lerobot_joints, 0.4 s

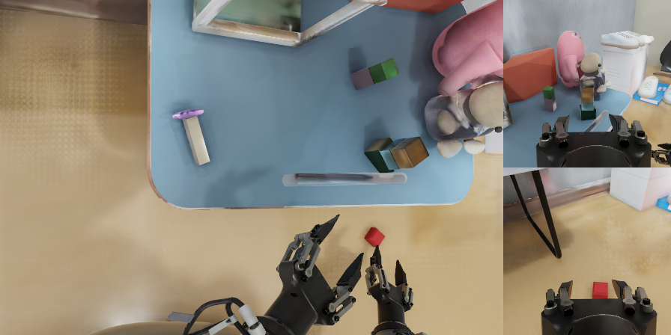R joints -87 80 37 92 24 -11 14, 375 -405 -146, 74 -31 -59, -39 -92 -2, 61. L joints 34 -46 42 -125 -47 19 -31, 400 -94 160, 66 -66 -34, -71 -71 0, 61. Camera 402 280 716, 11 -38 -92, 14 -91 39
{"right_j1.pos": -87.2, "right_j2.pos": 79.9, "right_j3.pos": 37.2, "right_j4.pos": 92.5, "right_j5.pos": 24.1, "right_j6.pos": -11.4, "right_j7.pos": 14.1, "right_grip.pos": 63, "left_j1.pos": 34.1, "left_j2.pos": -46.4, "left_j3.pos": 41.6, "left_j4.pos": -125.1, "left_j5.pos": -46.7, "left_j6.pos": 18.7, "left_j7.pos": -30.9, "left_grip.pos": 63}

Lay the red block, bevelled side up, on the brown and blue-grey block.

{"right_j1.pos": -84.9, "right_j2.pos": 77.9, "right_j3.pos": 32.8, "right_j4.pos": 88.0, "right_j5.pos": 28.8, "right_j6.pos": -9.0, "right_j7.pos": 20.5, "right_grip.pos": 62, "left_j1.pos": 34.1, "left_j2.pos": -46.5, "left_j3.pos": 41.5, "left_j4.pos": -125.2, "left_j5.pos": -46.7, "left_j6.pos": 18.7, "left_j7.pos": -30.8, "left_grip.pos": 65}
